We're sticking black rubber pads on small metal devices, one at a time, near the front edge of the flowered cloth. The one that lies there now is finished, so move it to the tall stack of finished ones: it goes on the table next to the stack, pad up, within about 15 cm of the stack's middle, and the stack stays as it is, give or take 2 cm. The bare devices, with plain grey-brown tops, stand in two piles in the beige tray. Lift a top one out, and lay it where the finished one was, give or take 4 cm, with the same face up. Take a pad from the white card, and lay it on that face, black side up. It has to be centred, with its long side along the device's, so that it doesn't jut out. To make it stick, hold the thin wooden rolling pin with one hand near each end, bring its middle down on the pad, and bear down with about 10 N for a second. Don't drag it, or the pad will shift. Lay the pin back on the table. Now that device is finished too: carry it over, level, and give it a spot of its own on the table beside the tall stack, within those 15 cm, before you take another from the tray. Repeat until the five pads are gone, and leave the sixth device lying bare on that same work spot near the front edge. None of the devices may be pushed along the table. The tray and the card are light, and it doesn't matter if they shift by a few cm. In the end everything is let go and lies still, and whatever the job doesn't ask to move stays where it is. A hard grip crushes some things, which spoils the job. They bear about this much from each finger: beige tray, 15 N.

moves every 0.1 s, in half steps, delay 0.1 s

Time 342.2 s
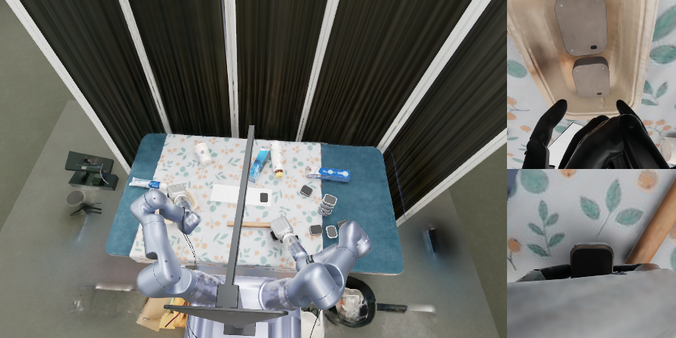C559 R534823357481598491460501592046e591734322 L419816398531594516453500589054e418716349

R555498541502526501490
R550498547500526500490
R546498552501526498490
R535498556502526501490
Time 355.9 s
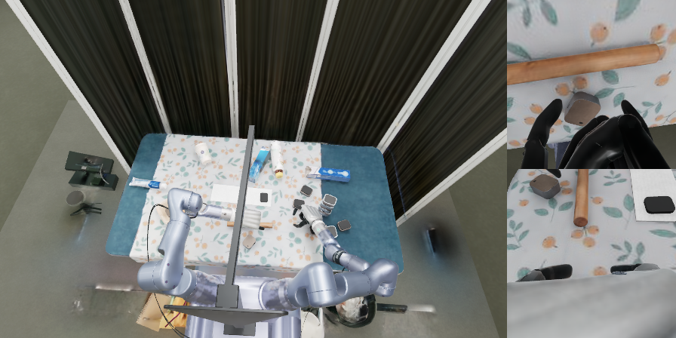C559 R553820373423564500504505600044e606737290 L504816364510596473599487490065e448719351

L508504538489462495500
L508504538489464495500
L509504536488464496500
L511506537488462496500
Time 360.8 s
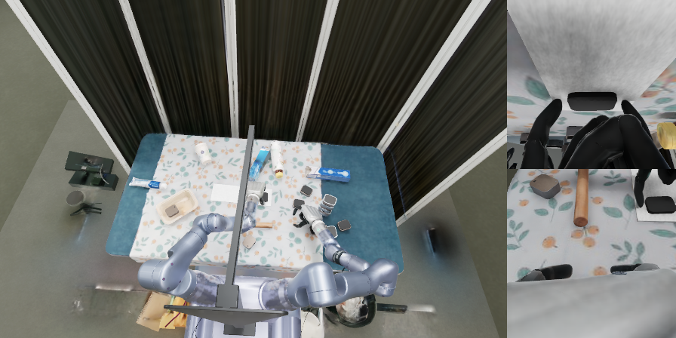C559 R553820373423564500504505600044e606737290 L517829408565576498504499600065e467738338

L496508494497498501494
L496508496497500501488
L496508494497500501488
L496508494497500501488
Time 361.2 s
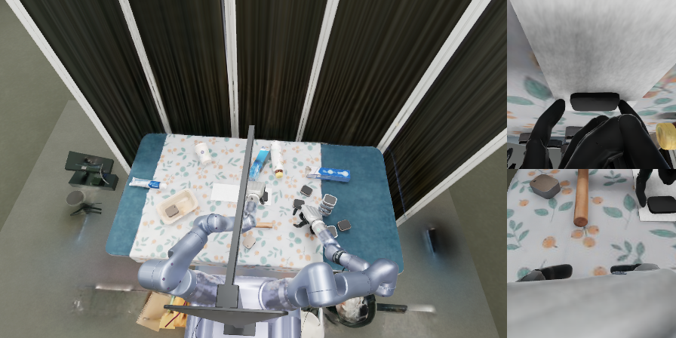C559 R553820373423564500504505600044e606737290 L517829408564577498503499600055e467738338

L495506497498500499488
L496506496498500499488
L496504496499500502494
L496504496499500502494
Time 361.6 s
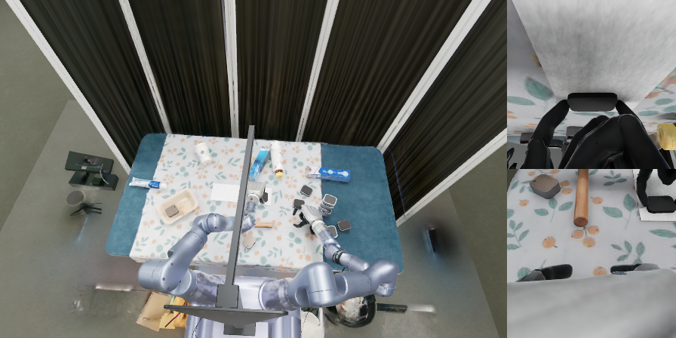C559 R553820373423564500504505600044e606737290 L517829408564576498504500600050e467738339

L497504496497498501494
L499504497498498499504
L499506497
L497506496
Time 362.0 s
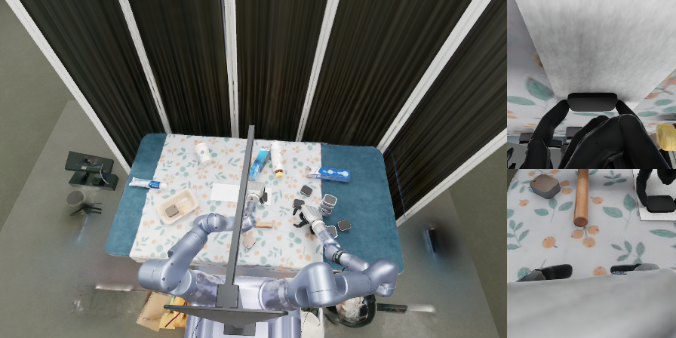C559 R553820373423564500504505600044e606737290 L517829408564576498503500600050e467738338

L497504496
L497504496
L497504496
L499504497
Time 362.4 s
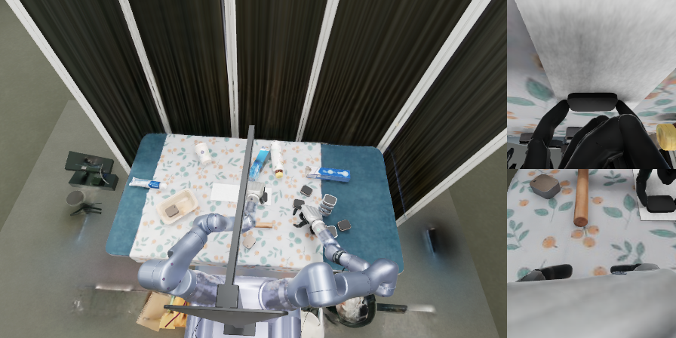C559 R553820373423564500504505600044e606737290 L517829408564577498503500600050e466737339

L499504497
L499504497
L500504496
L500504496
L500504496
L500492496497500501490
L500482496
L496468487500508500490
L492458480504518500490
L480464468504528500490
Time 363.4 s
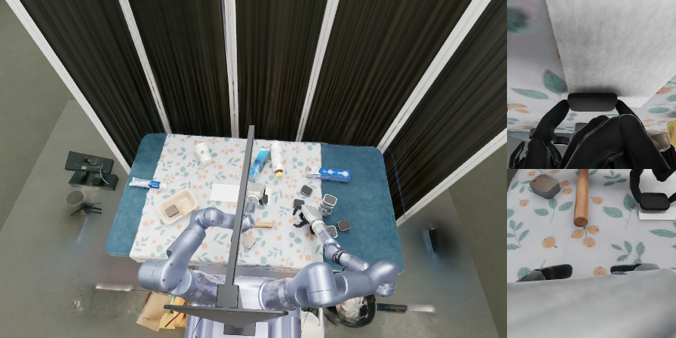C559 R553820373423564500504505600044e606737290 L517826403564576493508502600050e463732343

L477472453504536500490
L474480445504540502490
L476482445504540500490
L477486444504536500490
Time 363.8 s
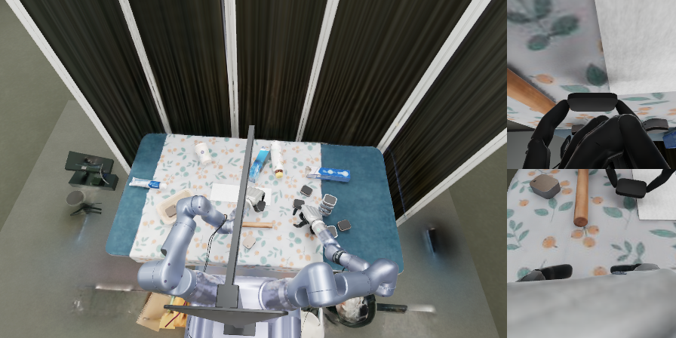C559 R553820373423564500504505600044e606737290 L513822391561576477533502594050e453724349

L477488444504534500490
L480486443503530499490
L480486443503526499490
L480486441503520499490
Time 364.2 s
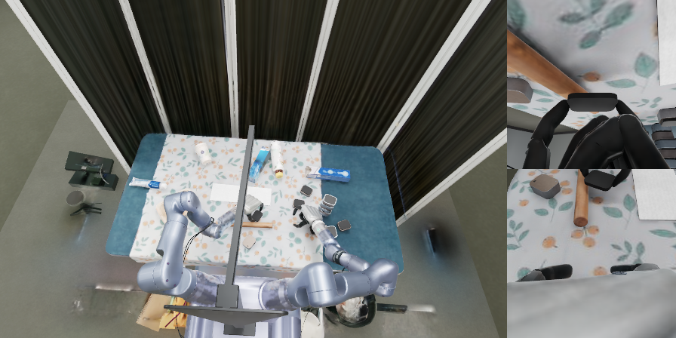C559 R553820373423564500504505600044e606737290 L508820378554576464554502584050e444721352

L480488441503514499490
L480488443503508499490
L480488443
L482490446e476522495
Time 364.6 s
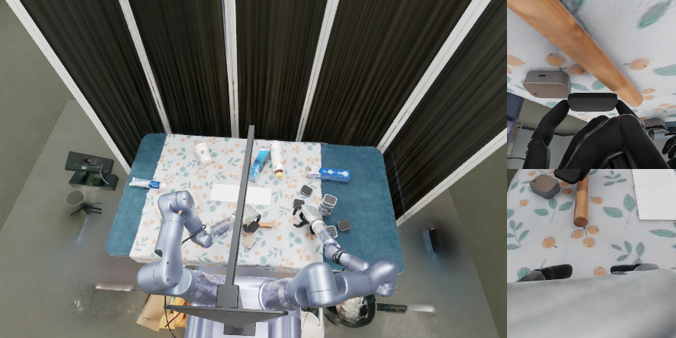C559 R553820373423564500504505600044e606737290 L503819364550577459561502579050e439721352

L486494453e479526494
L491494464
L492502476
L496508482
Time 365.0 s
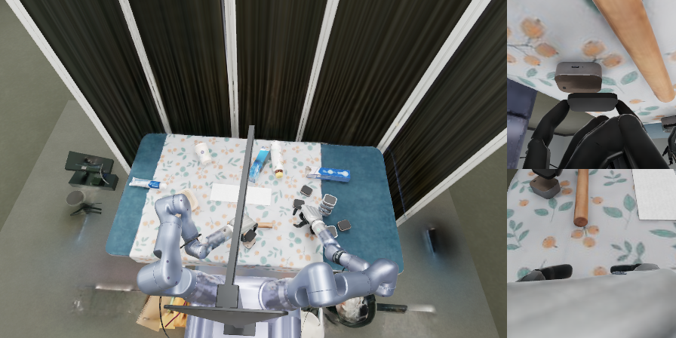C559 R553820373423564500504505600044e606737290 L500819354550577460561502579050e436726350

L497510487
L497508492
L499504497
L501504503
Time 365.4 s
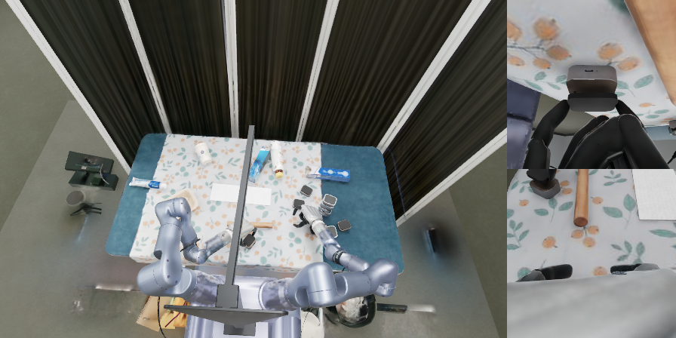C559 R553820373423564500504505600044e606737290 L499821350550576459561502579050e436730349

L501506507
L501510507
L503512504
L503506504
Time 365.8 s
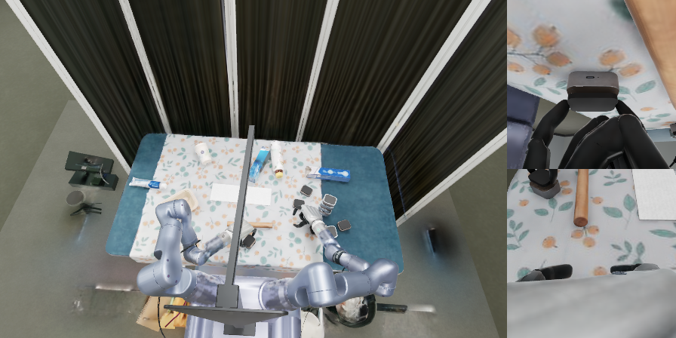C559 R553820373423564500504505600044e606737290 L499824350550577460561501579050e436731348

L502500505
L503496508
L504496506
L504496506
L503496508
L502496505
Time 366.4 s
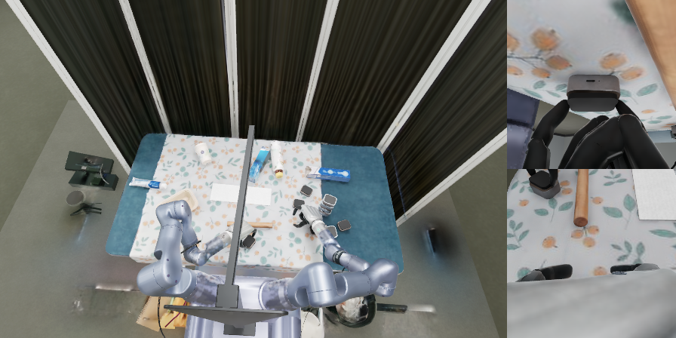C559 R553820373423564500504505600044e606737290 L499824350550576460561501579050e436732348

L503496504
hold
hold
hold
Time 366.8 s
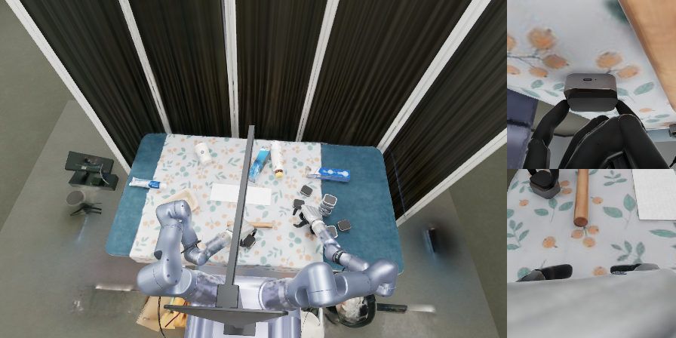C559 R553820373423564500504505600044e606737290 L499824350551577460561501579050e436732348

hold
L499500497
L501502494
L500502496
L499502497
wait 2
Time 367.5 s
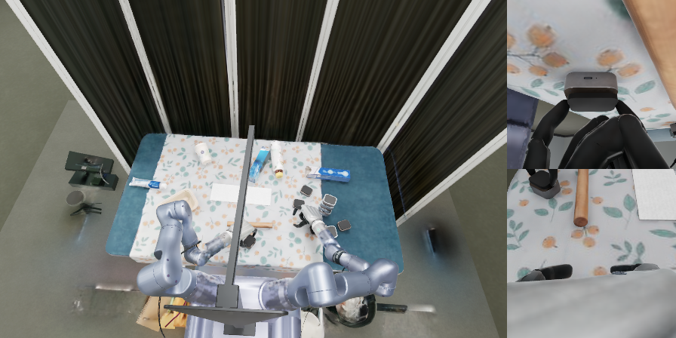C559 R553820373423564500504505600044e606737290 L499824350551577460561500579050e436732348

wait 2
L498502499500500500514
hold
L501500498500500500496
L501500498500500500493
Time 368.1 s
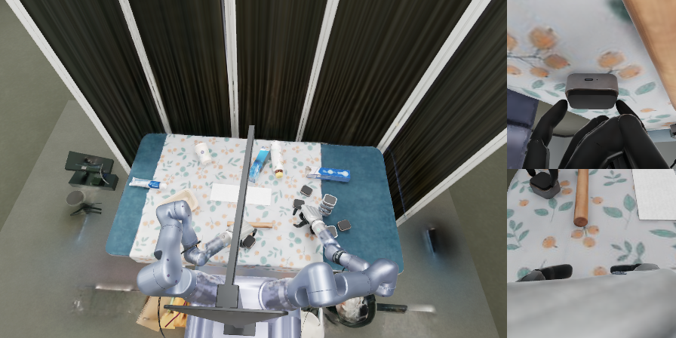C559 R553820373423564500504505600044e606737290 L499824350551577460561500579053e436732348

hold
hold
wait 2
L500500500500500500516
L500500500500500500516
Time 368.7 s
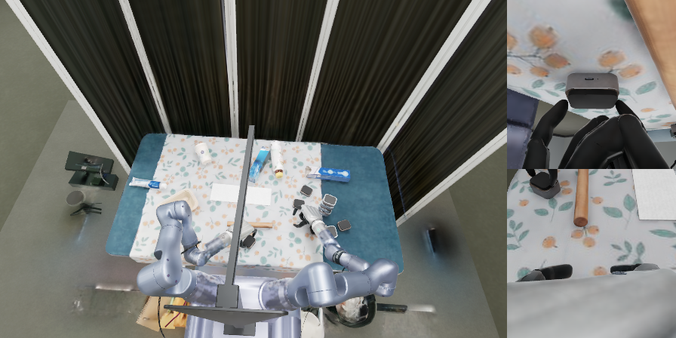C559 R553820373423564500504505600044e606737290 L499824350551577460561500579053e436733348

L500500500500500500508
hold
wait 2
L500488500
L500478500
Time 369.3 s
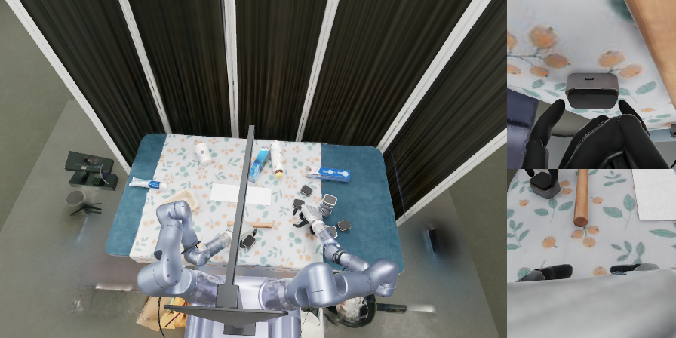C559 R553820373423564500504505600044e606737290 L499824349550577460561501579059e436732348

L487476518498490495500
L474480529496478491500
L461488541494468490480
L459494542493464487480
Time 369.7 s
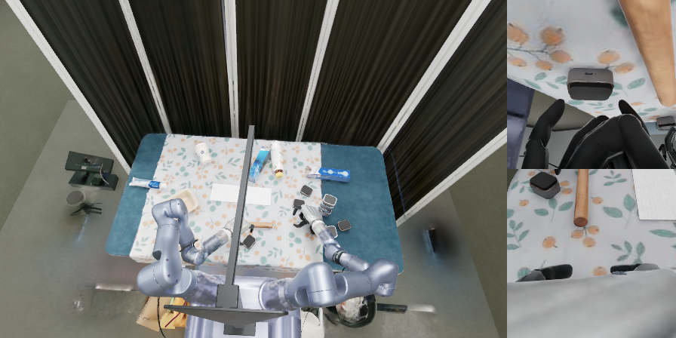C559 R553820373423564500504505600044e606737290 L496820353558573464553500585057e432731348

L454498546493464487492
L454500546493464487500
L471500530496478494500
L475500523496482494500
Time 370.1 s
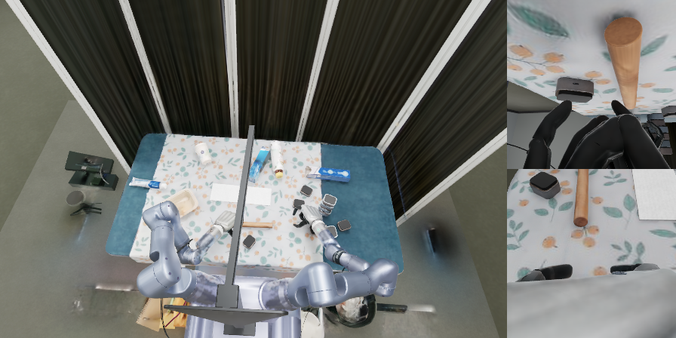C559 R553820373423564500504505600044e606737290 L487819362571566476531501595043e424732346

L474500525496478491500
L470502529496476494500
L485500517497486496500
L487500513497490496500
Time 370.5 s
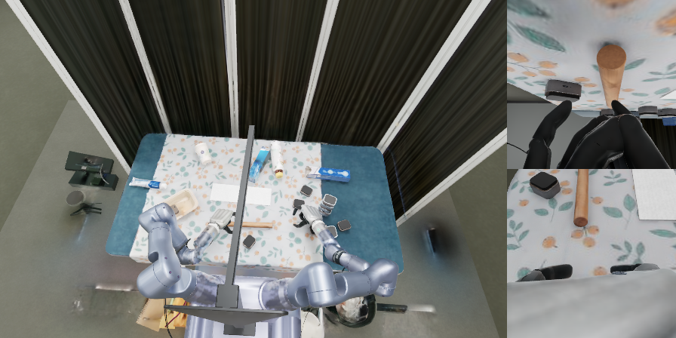C559 R553820373423564500504505600044e606737290 L483819366577562484517503598043e421733344

L486500515498490495500
L483500516497488496500
L487500512497490496500
L490500511499492497500
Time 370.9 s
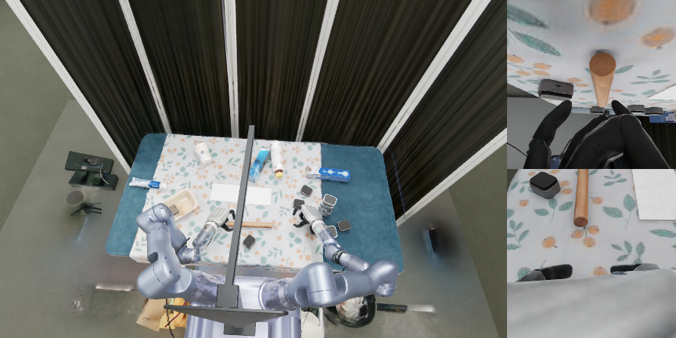C559 R553820373423564500504505600044e606737290 L480819369580559489510504599043e419733344

L488500510499492497500
L489500513497492496500
L490500511498492499500
L495500506
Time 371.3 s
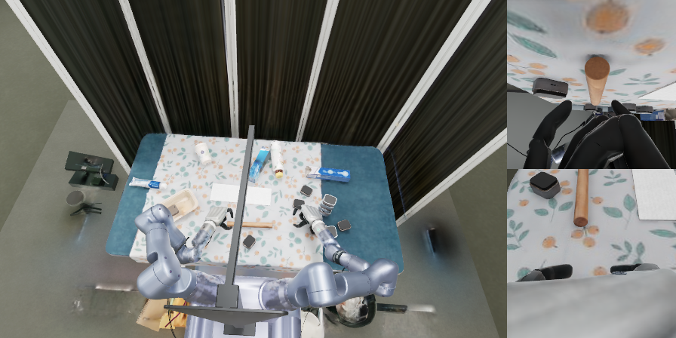C559 R553820373423564500504505600044e606737290 L478819371581558493505506600043e418734343

hold
hold
hold
R480502499
R460506495
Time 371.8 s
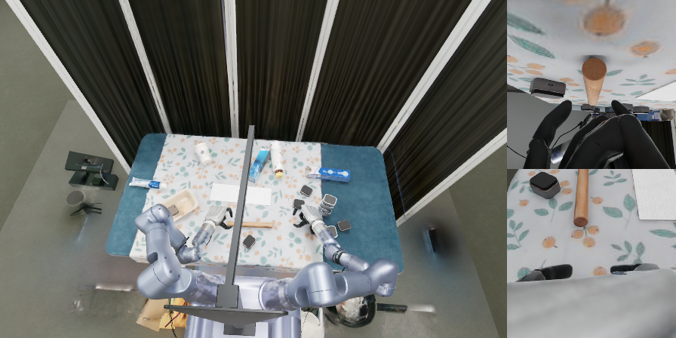C559 R553821373424564500504505600044e605737290 L478819371581558494503506600043e418734343

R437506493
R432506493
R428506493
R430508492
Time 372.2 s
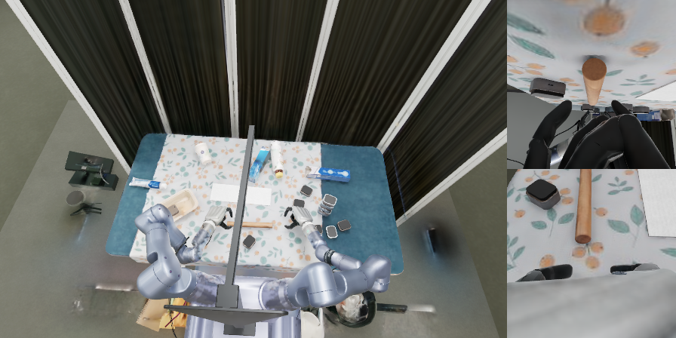C559 R541822372424565500504505600044e602741294 L478819371581558494503506600043e418734343

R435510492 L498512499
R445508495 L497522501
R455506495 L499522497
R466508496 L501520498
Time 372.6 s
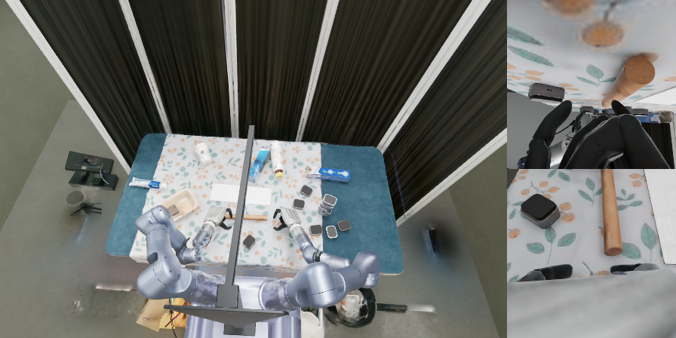C559 R529824370423564500504505600044e597746299 L477822371581558494503506600043e418735342

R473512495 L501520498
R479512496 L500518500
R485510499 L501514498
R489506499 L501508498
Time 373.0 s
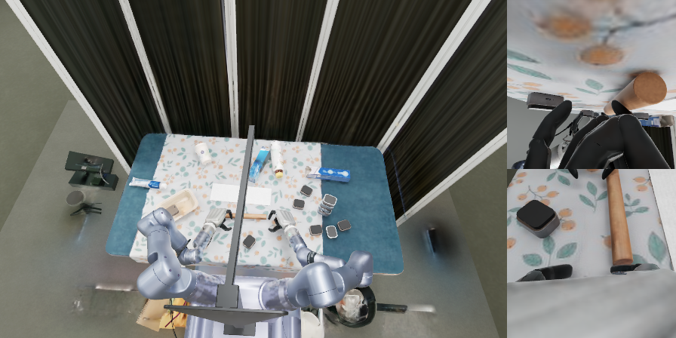C559 R523826370423564500504505600044e594750300 L477826372582558495503505600043e419738341

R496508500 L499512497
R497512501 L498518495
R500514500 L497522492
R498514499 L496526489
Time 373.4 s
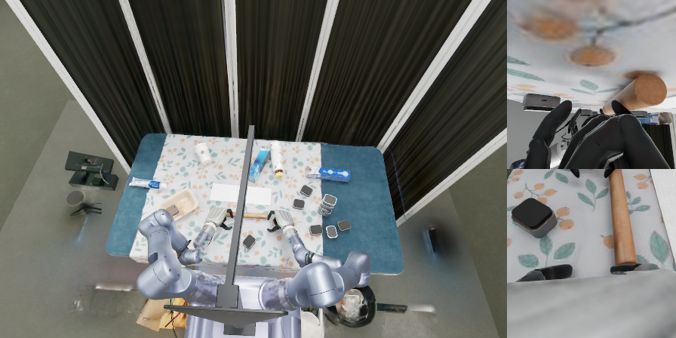C559 R523828370423564500504505600044e593751300 L478826373582557496503503600043e419739341

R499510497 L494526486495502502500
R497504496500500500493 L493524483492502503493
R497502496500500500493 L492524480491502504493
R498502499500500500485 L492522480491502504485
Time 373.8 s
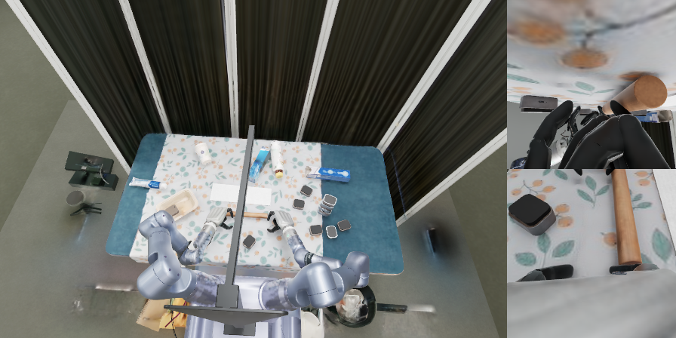C559 R523829370423564500504505600040e592752300 L478827373583556496503502600039e420740340

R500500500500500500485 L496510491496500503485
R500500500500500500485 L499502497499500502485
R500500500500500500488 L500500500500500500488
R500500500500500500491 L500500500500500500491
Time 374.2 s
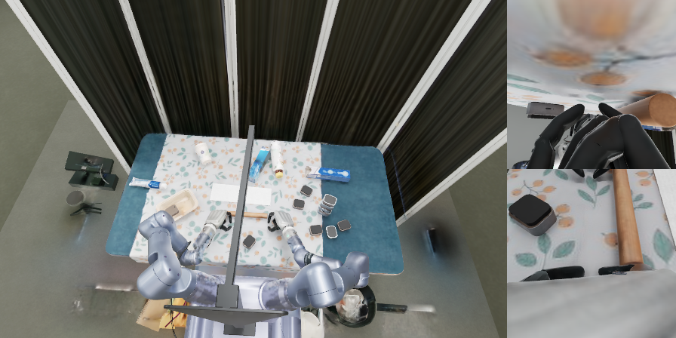C559 R522829370423564500504505600012e592752299 L477829371581558494504506600012e420740340

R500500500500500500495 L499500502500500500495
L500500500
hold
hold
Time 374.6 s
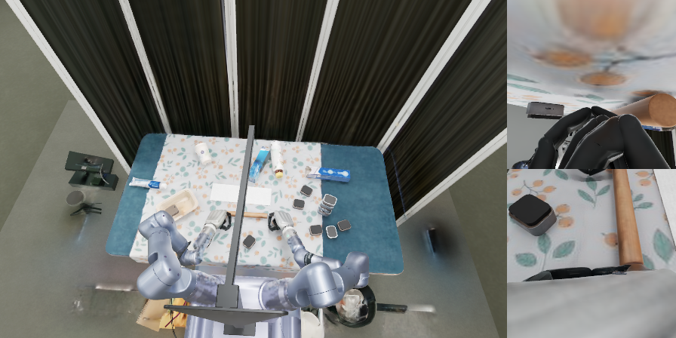C559 R522829370423564500504505600000e592752300 L477829371582558494503506600000e419740340

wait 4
R500488500500500500540 L500488500500500500540
R500478500500500500540 L500476500500500500540
R499464506500500500525 L499466506501500498525
R498454513500500500508 L497464510501500498508
R488462537500504500505 L492466525
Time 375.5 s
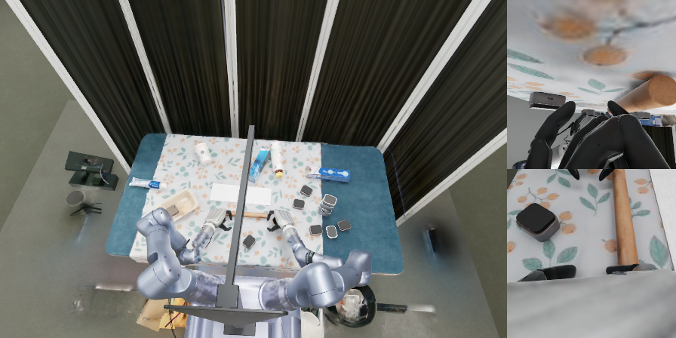C559 R522824370423564499504505600035e593749302 L477824371582557493504506600036e418737342

R482478549 L489472535500502500500
R484488537 L491482527
R488498528500502500500 L492492525
R488502528 L493498528500502500500
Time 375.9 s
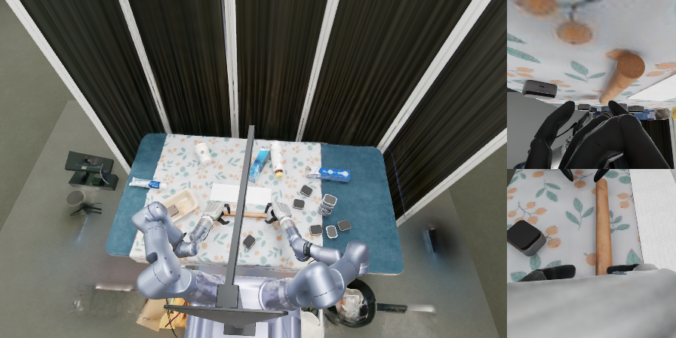C559 R519820378423564501506505600036e592747308 L475820377582557493505506600036e416730344

R487498527500502500500 L488498532
R491500518 L495498518
R495502506 L497500514500502500500
R499504502 L497500514
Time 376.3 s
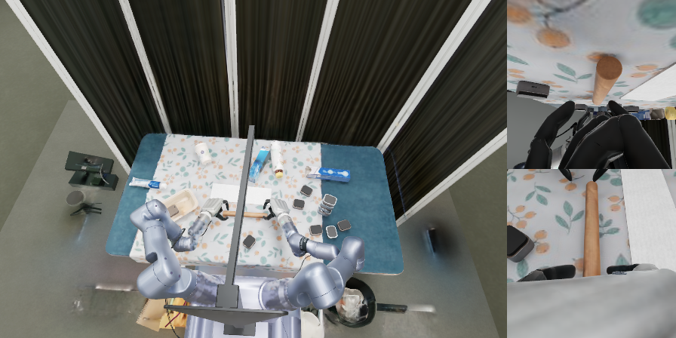C559 R518820382424564502507505600036e589748312 L473819381582557493505506600036e416728345

R498506499 L496500516
R498506499 L498502513500502500500
R498504499 L498500513
L498504508
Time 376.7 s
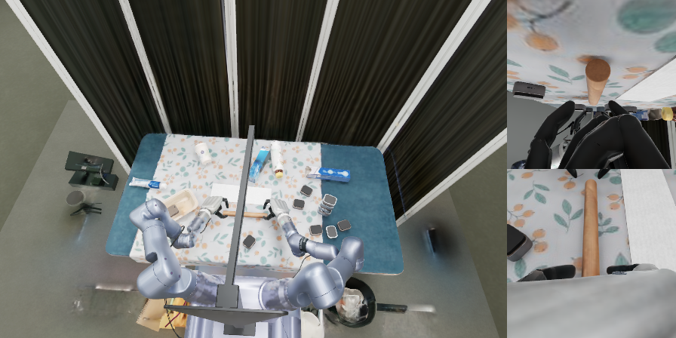C559 R518821382424565502507505600036e589748312 L472820384582557492506506600036e416727345

L501508503
L504508497
L502506496
hold
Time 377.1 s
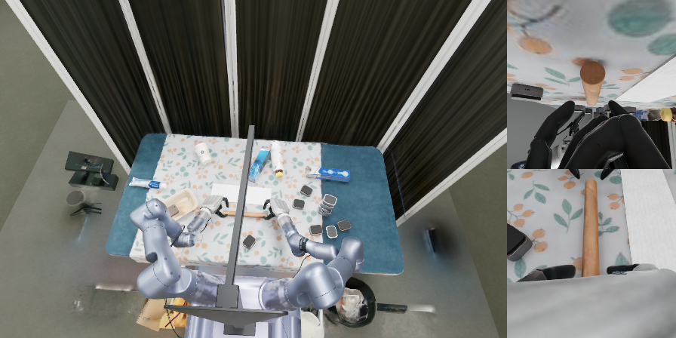C559 R518821382424564502507505600036e589748312 L472821385581557492506505600036e416727345

hold
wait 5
R500512500 L498510499
R500522500 L498520499
R500526500 L499526497
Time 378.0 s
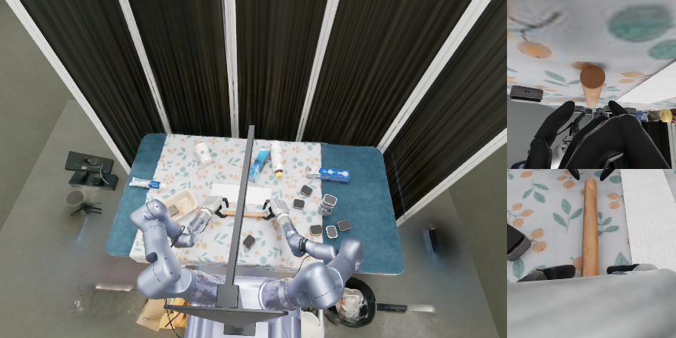C559 R517822382423564502507505600036e588749311 L472822385582557492506505600036e416728345

R500522500 L501522498
R501516498 L500516500
R499514497 L500514500
R498514499 L500514500
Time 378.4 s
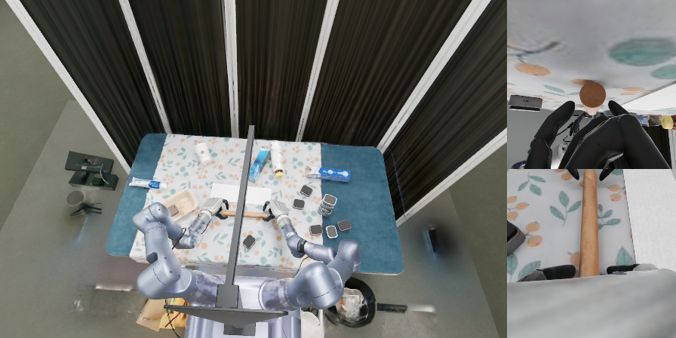C559 R517826382423564502507505600036e586751310 L472826385582557492506505600036e417732344

R500516500 L501514498
R501516498 L500514500
R501510498 L500508500
R501502498500500500493 L500502500500502500493
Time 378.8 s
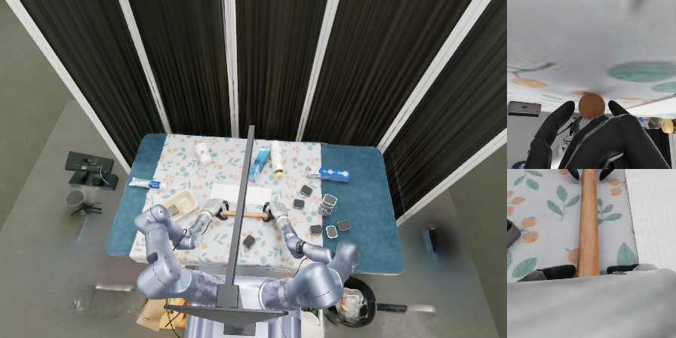C559 R517829382423564502507505600036e585753309 L472829385582557492506506600037e418734343

R500500500500500500493 L500500500500500500493
R500500500500500500485 L499500502500500500485
R500500500500500500485 L499500502500500500485
R500500500500500500486 L499500502500500500486
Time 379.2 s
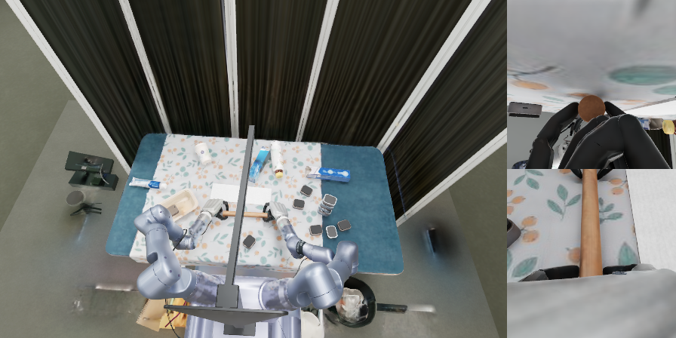C559 R517829382423564502507506600026e585753309 L472829385582557491507506600025e418734343

R500500500500500500488 L500498500500500500488
R500500500500500500493 L500498500500500500493
R502500501500500500493 L500500500500500500493
R502500501500500500493 L500500500500500500493
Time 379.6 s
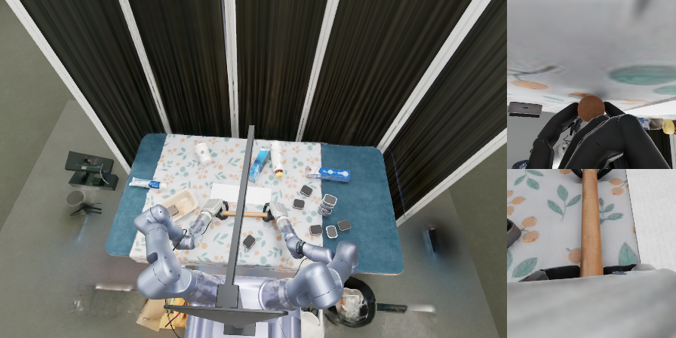C559 R517829382423564502507506600025e585753309 L472829385582557491507506600024e417734343

hold
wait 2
R500488500500500500480 L500488500500500500480
R502476501 L500476500
R502462501 L500462500
